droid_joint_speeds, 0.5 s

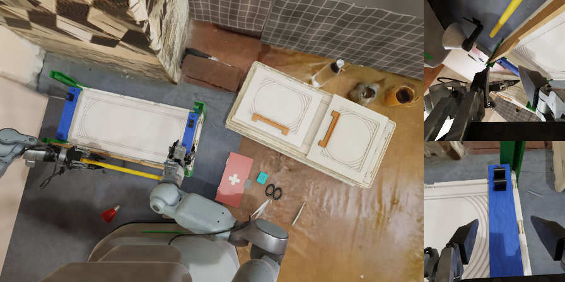R joints -53 67 -42 94 61 5 72, 385 -71 125, 69 -15 -71, -22 -98 0, 68. L joints 25 -26 48 -70 132 1 -72, 299 253 205, -21 -79 -57, 85 14 -51, 37. Camera 303 -199 1137, 9 2 -100, 0 -100 -2

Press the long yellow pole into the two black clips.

[0.00, 0.00, 0.00, 0.00, 0.00, 0.00, 0.00, 0.33, -0.02, -0.01, 0.14, -0.09, 0.54, 0.36, 0.36, 0.64]
